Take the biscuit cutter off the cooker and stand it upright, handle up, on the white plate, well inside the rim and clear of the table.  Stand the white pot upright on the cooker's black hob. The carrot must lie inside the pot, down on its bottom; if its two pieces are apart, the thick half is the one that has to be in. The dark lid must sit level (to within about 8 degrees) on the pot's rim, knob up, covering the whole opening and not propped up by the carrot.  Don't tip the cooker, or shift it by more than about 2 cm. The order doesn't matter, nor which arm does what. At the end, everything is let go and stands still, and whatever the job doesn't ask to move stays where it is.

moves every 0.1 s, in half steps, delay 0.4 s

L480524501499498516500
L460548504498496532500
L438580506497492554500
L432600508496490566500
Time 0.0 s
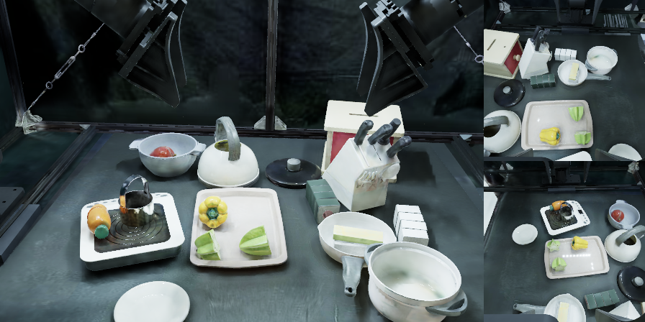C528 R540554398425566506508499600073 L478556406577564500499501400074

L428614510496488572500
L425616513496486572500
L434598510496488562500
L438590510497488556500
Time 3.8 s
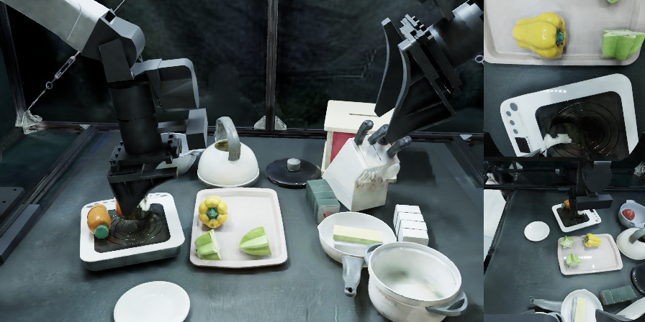C528 R544559382424564509508496600073 L455601408513599501503501400051

R544602427514546499500 L540508365498536500490
R532604432510546505495 L541530373500538498490
R518598431505544514495 L545546377500540496490
R507588453501538516500 L536558406500534496490
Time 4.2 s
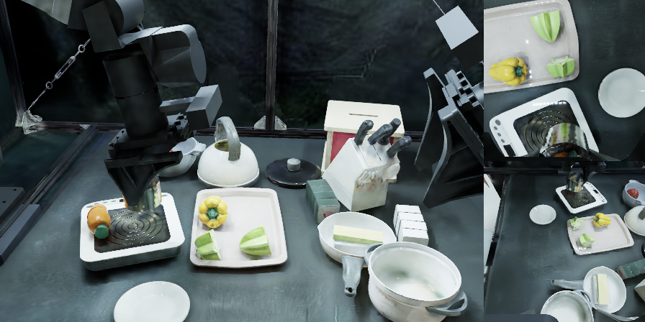C528 R552570364428566521520490598073 L463590392519598497484500401051

R502584472499532514500 L528560432500530498490
R500552492499522510500 L520532465498520496490
R502530498500514506500 L515508481498512496490
R502516500502506504500 L513492487498508494490
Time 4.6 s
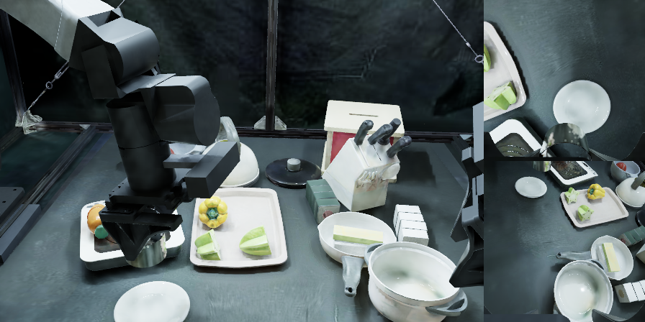C528 R559588353436566540535479591066 L467599371515599494463500407051

R504514500 L511490487498506494490
R506514500 L511490487496506496490
R506516502 L511490487496506496490
R504512502 L511490487496504496490
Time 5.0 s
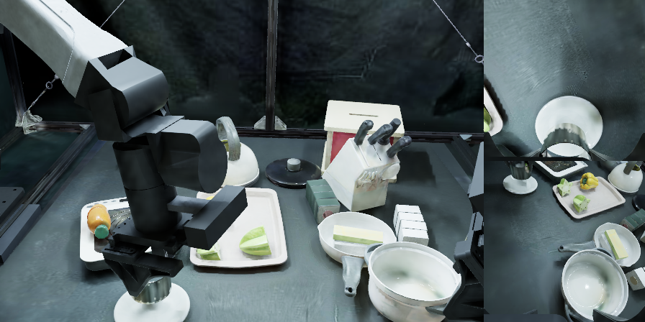C528 R559594350438563546546483587067 L469606367514599494455501411051

R502506504 L511492489498502496490
R502504502 L508494492
L506498496
hold
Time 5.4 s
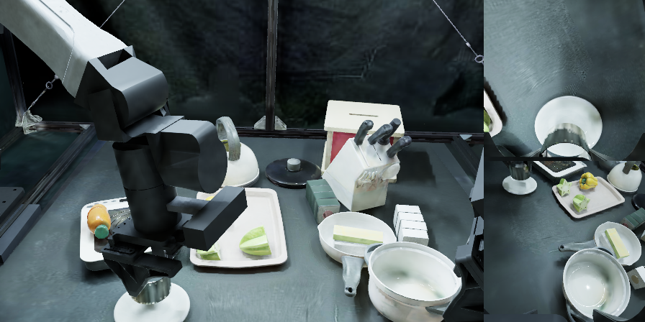C528 R559595350437563547547483587067 L469605366514599493454500411051

hold
hold
hold
hold
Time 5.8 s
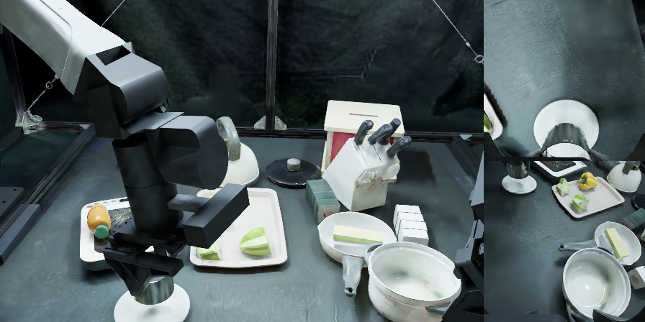C528 R559596350437562547547482586067 L470604365516598492453500412051

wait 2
R489516517500500500489 L484532501502500504490
R476530531500500500489 L470564502504502508490
R465546550504500496489 L463576510507502512490
R460554570510500491500 L455576521509500515490
R464552564511498489495 L481536513504498506490
R473552560513496487500 L500500504500496498490
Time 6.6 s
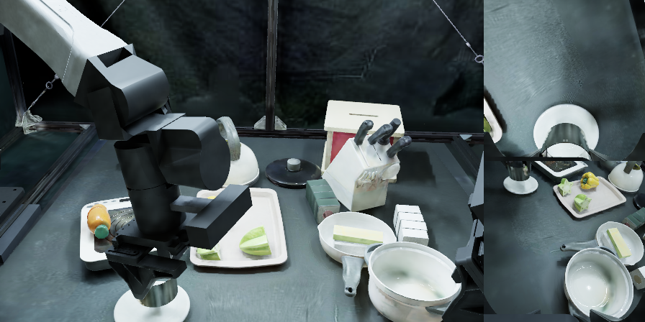C528 R559596349437562546547483587059 L471605364517598491453500412051

R483548549511494487490 L500496504500498498514
R487542543509496487492 L500496504500498498505
R494526528507496490483 L498496504500498498523
R499514516504496492488 L496496504500498498514
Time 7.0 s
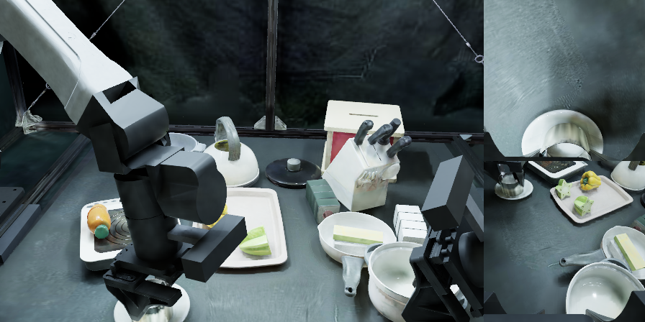C528 R549604356436561546549487586048 L469614364515599492452500412051

R503508510502496494480 L510446499496496492509
R505508510500498494493 L520398493493498488500
R505508512500500494484 L516356493493498486500
R505508510498500496493 L518334495491498485500
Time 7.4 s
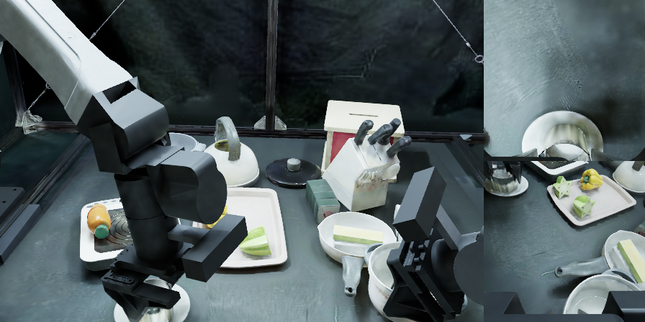C528 R546608360436561548548483586023 L469614364515598492452500412070

R505508510498500496494 L490360527489514485500
R505508510500500496494 L469394552489528485500
R494464502494500500494 L441444592489550487494
R483420491490500507494 L419486617489566491494
